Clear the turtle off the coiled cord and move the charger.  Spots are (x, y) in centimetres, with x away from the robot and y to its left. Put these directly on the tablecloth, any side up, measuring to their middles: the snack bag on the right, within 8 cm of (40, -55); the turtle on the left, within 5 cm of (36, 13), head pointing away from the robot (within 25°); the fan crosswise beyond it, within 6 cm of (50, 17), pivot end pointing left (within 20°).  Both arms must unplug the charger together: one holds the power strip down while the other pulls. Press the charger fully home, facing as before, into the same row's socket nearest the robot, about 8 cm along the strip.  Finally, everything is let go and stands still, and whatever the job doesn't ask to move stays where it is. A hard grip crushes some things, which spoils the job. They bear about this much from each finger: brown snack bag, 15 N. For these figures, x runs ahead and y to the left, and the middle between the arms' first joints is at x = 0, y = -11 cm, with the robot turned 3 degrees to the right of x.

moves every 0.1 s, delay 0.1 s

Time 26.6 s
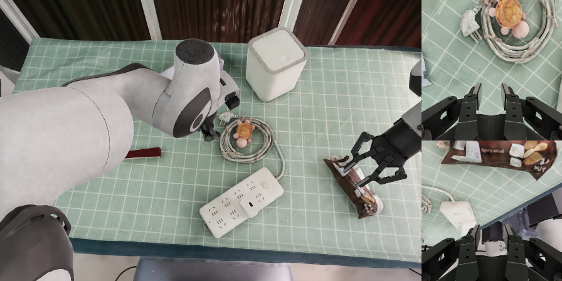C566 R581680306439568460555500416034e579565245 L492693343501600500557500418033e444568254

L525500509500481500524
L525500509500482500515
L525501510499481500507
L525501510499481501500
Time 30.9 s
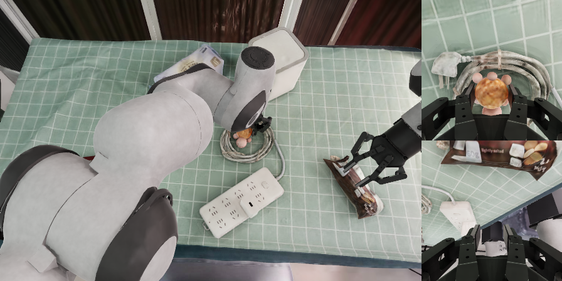C566 R581680306439568460555500416034e579565245 L521710352500600500596500472045e463588266

L500466498
L500471498
L500481498
L500494499
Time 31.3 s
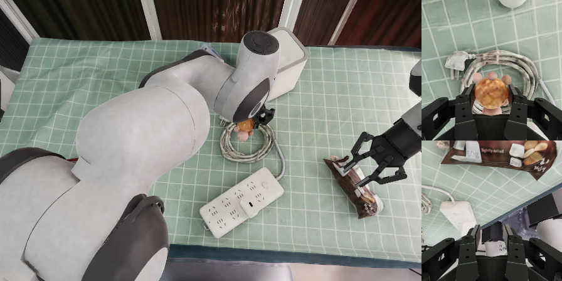C566 R581680306439568460555500416034e579565245 L521699352500600500596500472045e461584263

L500497499
L499497499
L499498499
L500498499
L500498499
L500498499
L500498499
L500498499
L500498499
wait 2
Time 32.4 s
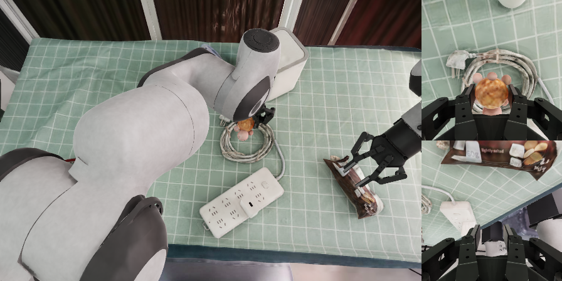C566 R581680306439568460555500416034e579565245 L521697352500600500596500472045e461583262

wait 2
L492500495500507500490
L484500489500514500490
L477500486500517499490
L477500486500518499490
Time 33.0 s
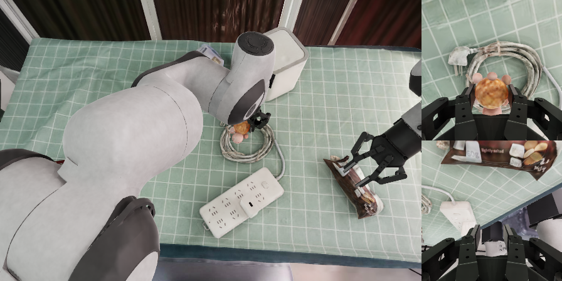C566 R581680306439568460555500416034e579565245 L517697349500600499591500459045e459580261

L478501486501518500490
L479501485501518500490
L479500484501518500490
L478500486500518500490
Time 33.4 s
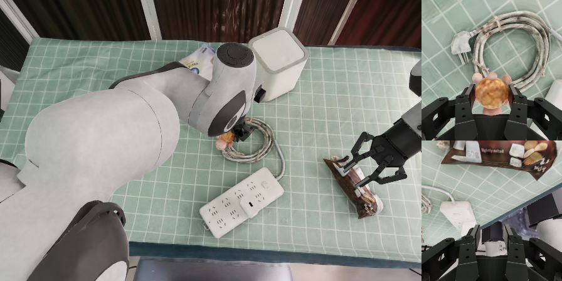C566 R581680306439568460555500416034e579565245 L507698343500600500576500436045e453574258

L478501486500518500490
L479501486500518499490
L478501486501518499490
L478500486501518500490
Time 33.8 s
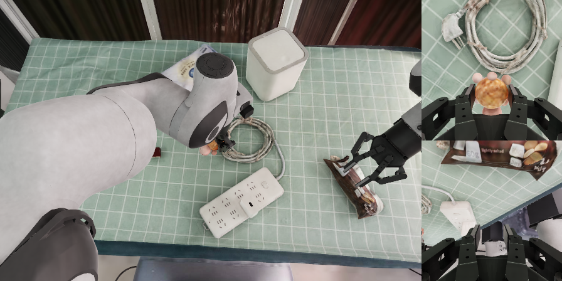C566 R581680306439568460555500416034e579565245 L498698337500600499556499417045e447569254

L478500485500519500490
L479500485500519500490
L478500486501518499490
L478501486501518500490
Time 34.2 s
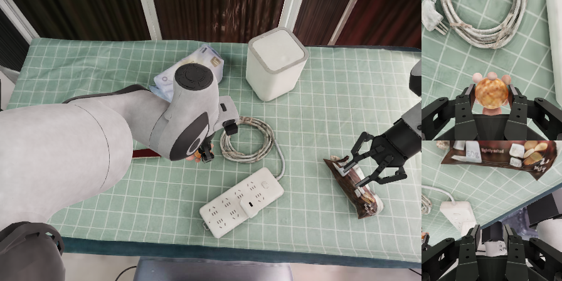C566 R581680306439568460555500416034e579565245 L489698331500600499530499405045e443564249

L479500485500518500490
L479500486500518500490
L479500487501518499490
L478501485500518499490
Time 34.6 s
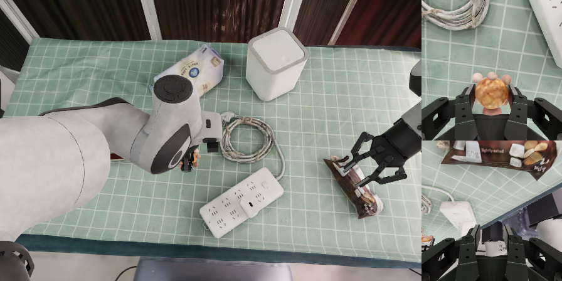C566 R581680306439568460555500416034e579565245 L479698325500600500503500400045e439561245

L479500485500518499490
L480499486500518500490
L480499486501518500490
L479500485501518500490
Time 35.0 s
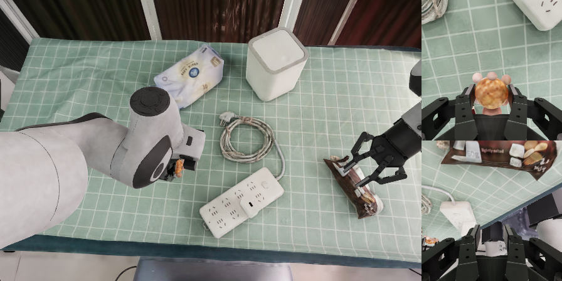C566 R581680306439568460555500416034e579565245 L470698319500600499475499403045e436558239

L478500486500518499490
L478500486500518499490
L480500487500518499490
L480500486501518500490
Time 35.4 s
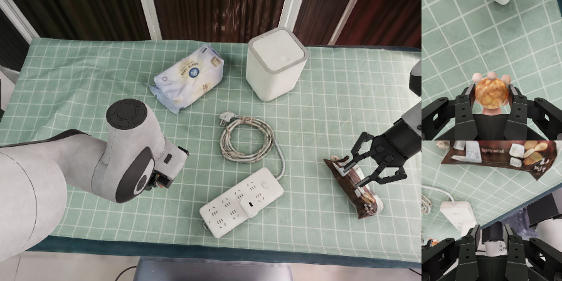C566 R581680306439568460555500416034e579565245 L461699312500600499449499414045e434555234

L479500486501518500490
L479500486501518500490
L479500486500518499490
L479500486500518499490
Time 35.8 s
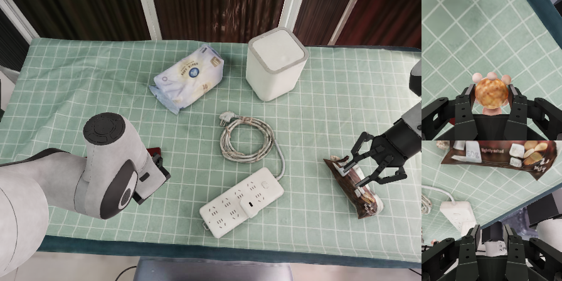C566 R581680306439568460555500416034e579565245 L452699306500600500427500432045e433553228

L478499487500518499490
L478500486501518500490
L479500487501518500490
L478500486501518500490
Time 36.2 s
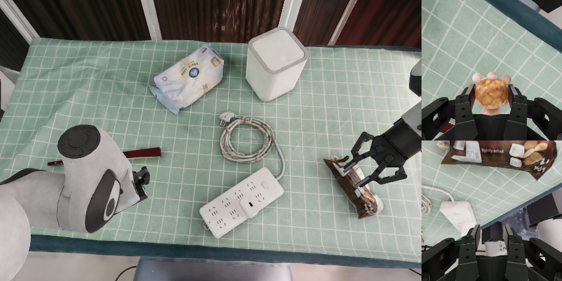C566 R581680306439568460555500416034e579565245 L443699300500600500411500454045e433552223

L477500487500518500490
L477500487500519500490
L479503487500518500490
L480506487501517499490
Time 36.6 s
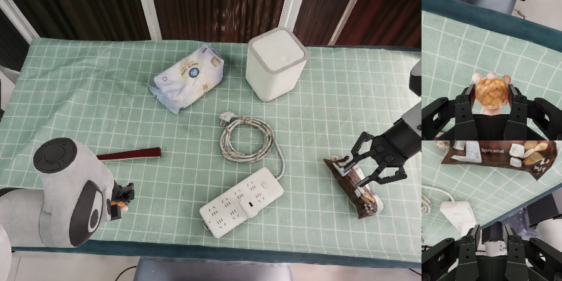C566 R581680306439568460555500416034e579565245 L433700294500600499402500481045e432551219

L487505492501510499490
L494509498501504500490
L500512502
L499516501500502500490
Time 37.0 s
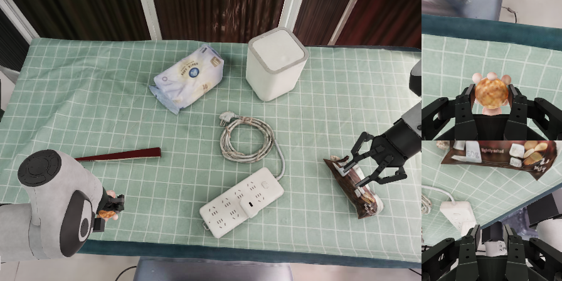C566 R581680306439568460555500416034e579565245 L429702291500600500400500494045e431551219

L498514501
L498508502
L499507502
L499508502
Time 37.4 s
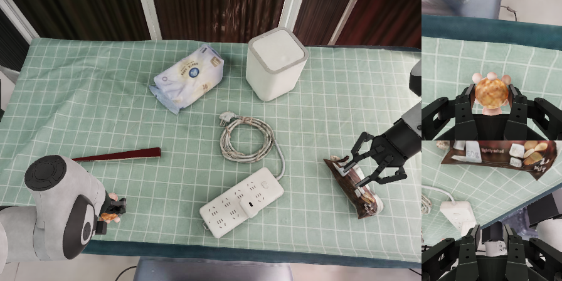C566 R581680306439568460555500416034e579565245 L428707290500600500400500496045e429553225

L499508502
L500508503
L500506503
L500504502500500500525
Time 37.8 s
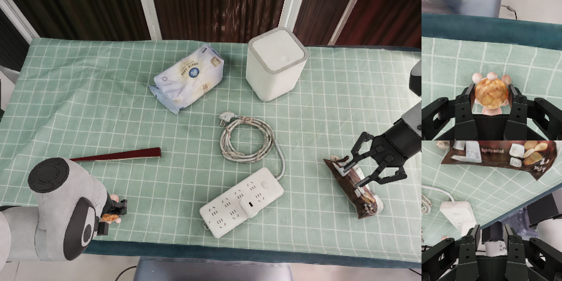C566 R581680306439568460555500416034e579565245 L428710290500600500400500496045e428553229

L499502502500500500525
L500502502500500500525
L500501502500500500519
L500501502500500500511
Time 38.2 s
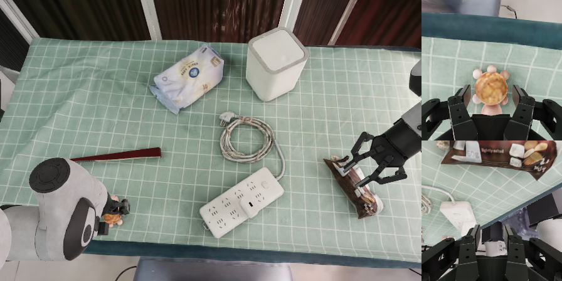C566 R581680306439568460555500416034e579565245 L428711290500600500400500496063e428554230

hold
hold
hold
hold
hold
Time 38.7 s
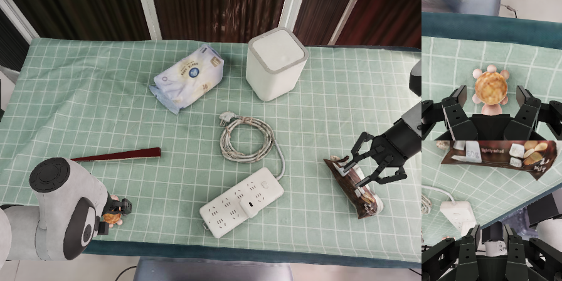C566 R581680306439568460555500416034e579565245 L428711291500600500400500496070e428554230

hold
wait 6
R496501501 L500488500
R492502501 L500477500
R488503502 L501464499
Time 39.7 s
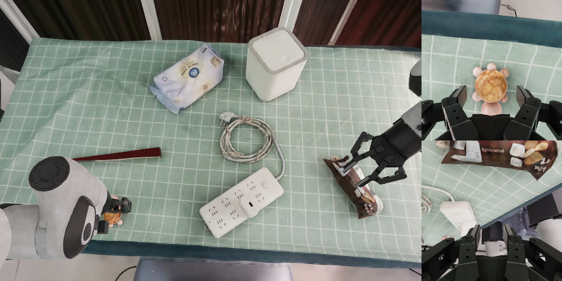C566 R580680306439568460555500416034e579565245 L428709291500600500400500496070e429553227

R488503503 L502462497
R489502502 L503464497
R488503502 L513469498500498500500
R486504502 L521473499500496500500
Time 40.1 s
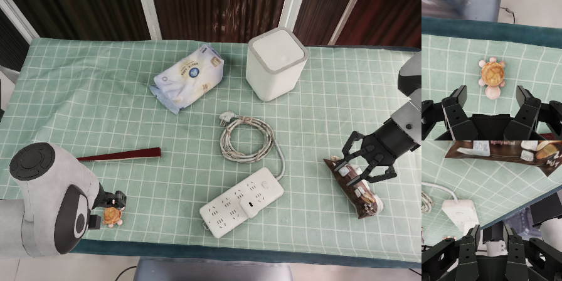C566 R576681307439568460555500416034e578565246 L429694291500600500400500495070e433550209

R485504503 L527475499499496500500
R485503503 L530484499499495500500
R486503502 L533492500500494500500
R486503502 L537499500500494500500
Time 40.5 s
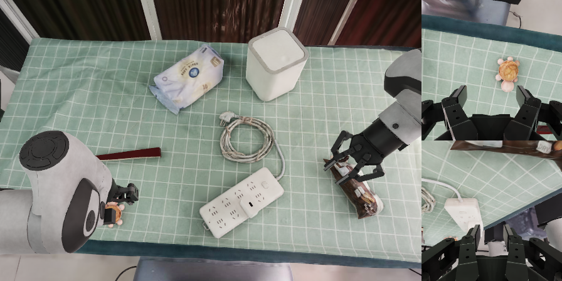C566 R570683308439568459555500416034e576565246 L440685291500600500401500488070e436550199

R491502501 L523499501500497499500
R490502502 L521499502500497499478
R489502502 L527500500499494500478
R485504503 L539500501499494500481
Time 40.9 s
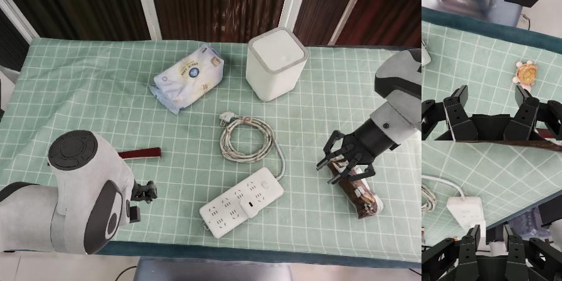C566 R566684309438568460555500416034e575565247 L451685292500600500402500482063e437550200

R490503502 L526500500500497500490
R491502501 L520500501500496500500
R489503502 L525501501500494500500
R485504503 L539500501500494500500
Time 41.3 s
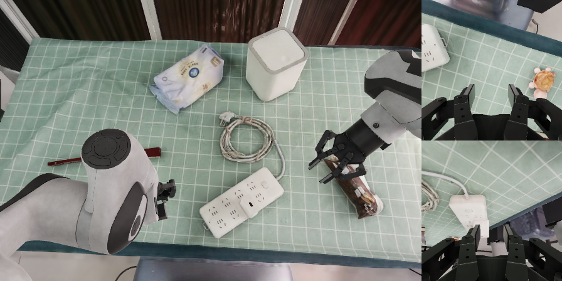C566 R561685310439568460555500416034e574565247 L463685292500600500403500475048e438550202

R489503502 L525500501500497500500
R491503502 L520500501500497500500
R490503502 L526501501499494500500
R485504503 L538501501499494500500
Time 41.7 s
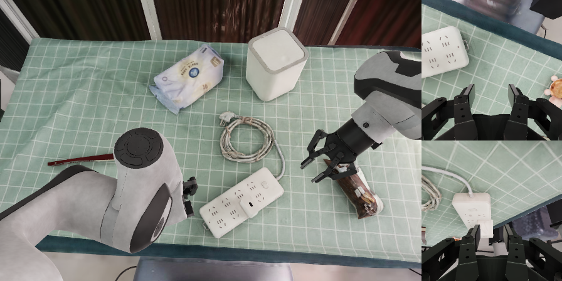C566 R557686311439568460555500416034e573565248 L475685293500600500405501468048e440551206

R489503502 L524500501500497500500
R491503502 L520499502500497501500
R490503502 L526500501500495501500
R485505503 L539500501500494500500
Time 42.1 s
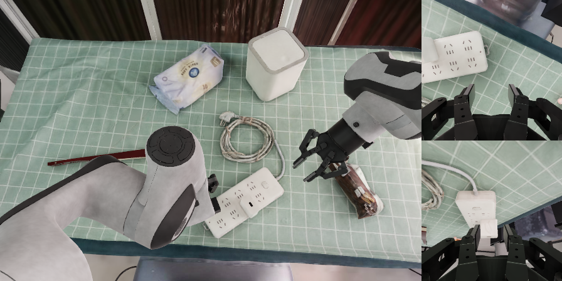C566 R552687312439568460555500416034e572565248 L486685293500600500408500462048e441551211

R489504502 L523501501499496500500
R491503502 L519500501499496501500
R491502502 L526500501500495501500
R486504503 L539499501500495500500
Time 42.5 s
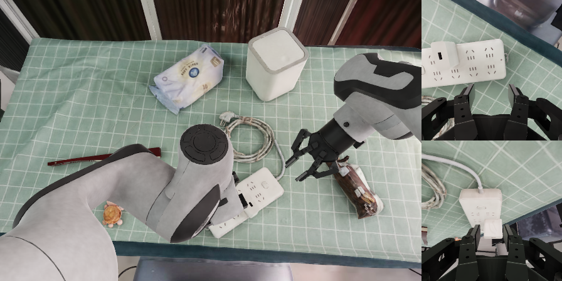C566 R548688312439568460555500416034e571566249 L498685294500600500411500455048e442552217

R489504502 L523500500499496500500
R493503501 L517500502499497500500
R495501501 L518500501500496501500
R494501502 L524501500500497501500
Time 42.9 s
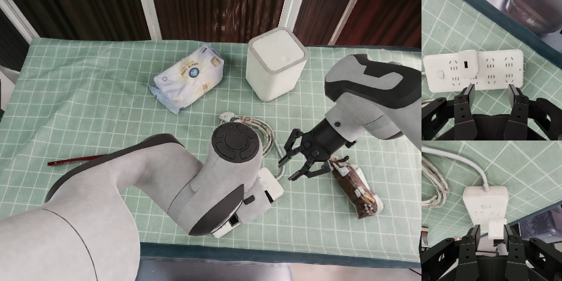C566 R544690313439568460555500416034e570566250 L509685294501600500414501450048e443553224

R493502502 L519501500500497501500
R495502501 L512500502
R497502501 L508499500
R497501501 L507502499500499500500
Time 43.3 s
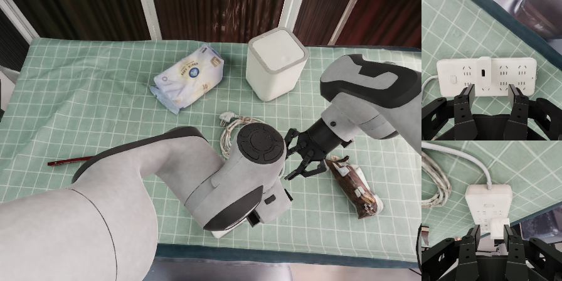C566 R542690313439568460555500416034e569566250 L516685294500600500415500447048e444555230

R496501501 L505504500
R496502501 L506505501500499500500
R497502501 L506504501
R497502501 L506503500500499500500
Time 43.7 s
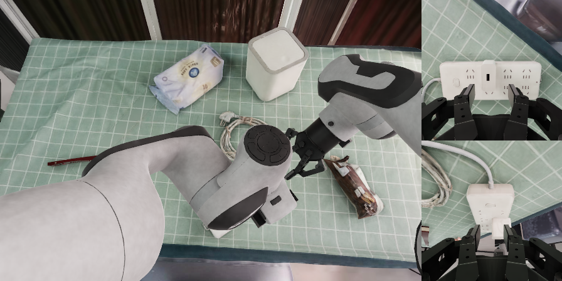C566 R541690314439568460555500416034e569566251 L519687294500600500416500445048e445556232

R497501501 L504503499
R497500501 L502502500
R499500500
hold
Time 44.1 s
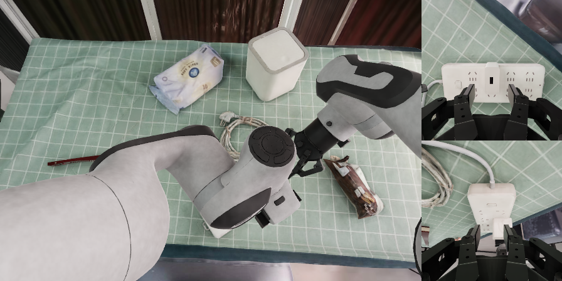C566 R540690314439568460555500416034e569567251 L520688294500600500417500445048e445557234

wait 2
R493508496 L500508500
R486514492 L500516500
R480521489 L500523500
R482520491 L500520501
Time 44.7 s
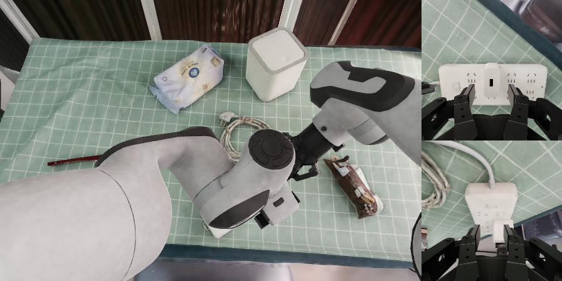C566 R536694311439568460555500416034e568567251 L520692294500600500417500445048e446558237

R486516493 L500515501
R492510496 L501509500
R493508497 L501509500
R494508497 L500509501
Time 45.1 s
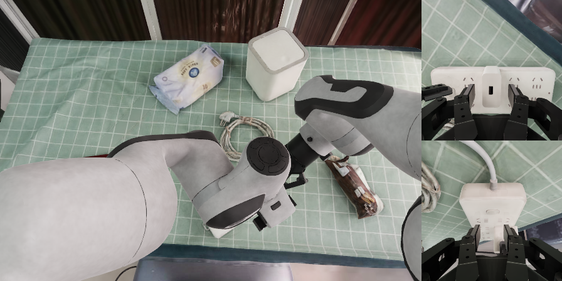C566 R531700309439568460555500416034e567568253 L520698294500600500417500445048e447561242

R494509496 L500510501
R495508498 L500508501
R497504500 L500503501500500500460
L500500500500500500460
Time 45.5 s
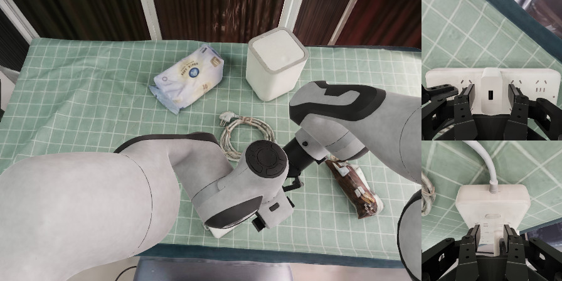C566 R529703307439568460555500416034e567569254 L520702294500600500417500445047e448562244

L501499500500500500460
L500499500500500500464
L500499500500500500473
L500500500500500500476
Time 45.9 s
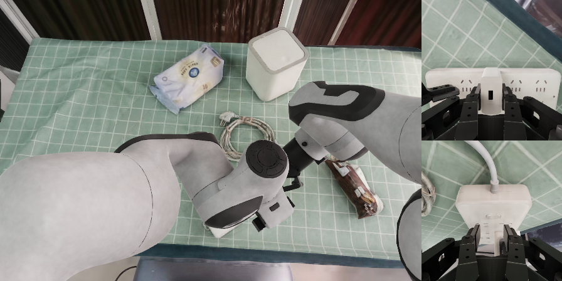C566 R529703307439568460555500416034e567569255 L520702295500600500417500445024e448562244

L500500500500500500476
L500500500500500500476
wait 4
R500503500
R500506500
R500505500
R500504500
R500500500
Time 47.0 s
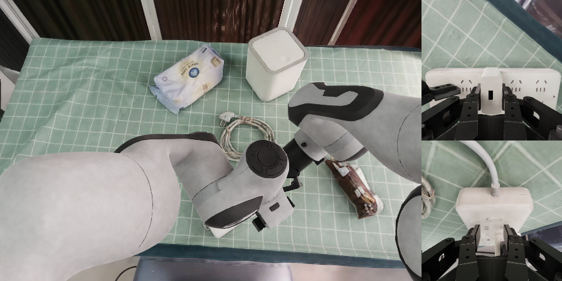C566 R529704307438568460555500416034e567570255 L520702295500600500417500445024e448562244

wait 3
R500502500
R500503500
R500505500
R500506500
R500506500 L500496500
R500506500 L500492500
R500506500 L500485500
R500506500 L500479500
R501508500 L493478495
R501506499 L485484488
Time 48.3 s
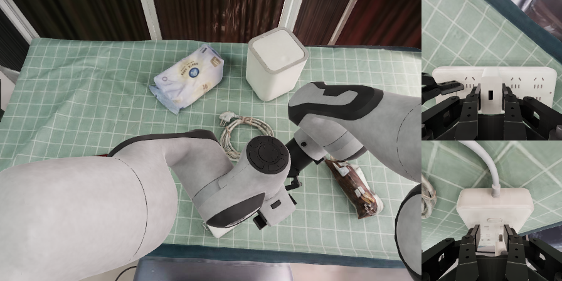C566 R529705308438568460555500416034e568570256 L520696295500600500417501445024e447560241

R501506499 L475495482
R500506499 L475498483
R500506499 L482500488
R501506499 L486499490
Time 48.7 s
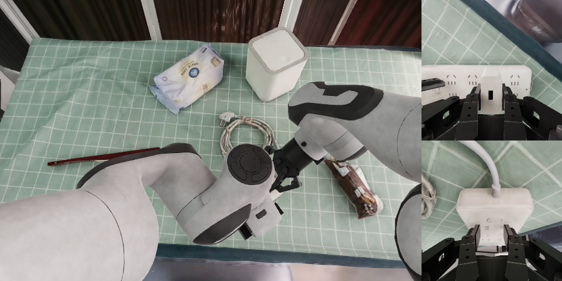C566 R529705308438568460555500416034e568570256 L512694289500600500417500445024e444556231

R501506498 L488500491
R500506498 L485499490
R500506498 L489499492
R500506499 L492499494
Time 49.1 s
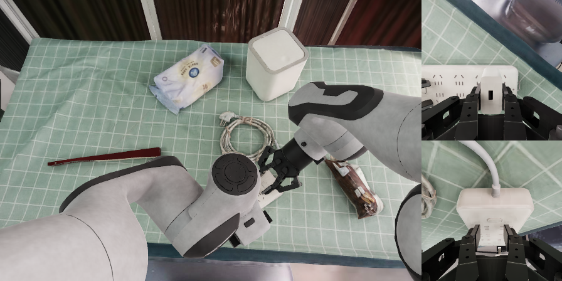C566 R529705308438568460555500416034e568570256 L506694285500600500417500445024e444554225

R501506499 L495500497
R501506499 L496502498
R500506498 L496504498
R500506499 L495506497
